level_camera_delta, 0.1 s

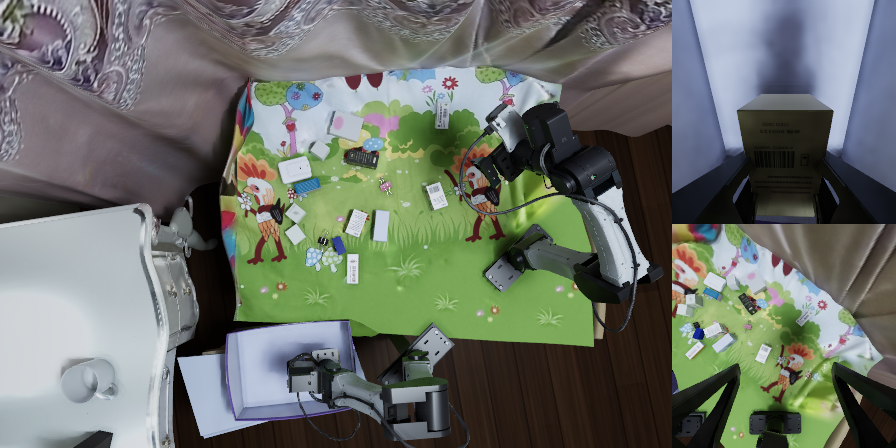R 324 962 238, -35 86 36, 72 0 69, 98. L -36 1310 -275, -13 99 -2, -10 1 100, 43. Camera 1288, 0 100 8, 100 0 0

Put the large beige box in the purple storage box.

R500500500 L521530501501500493494
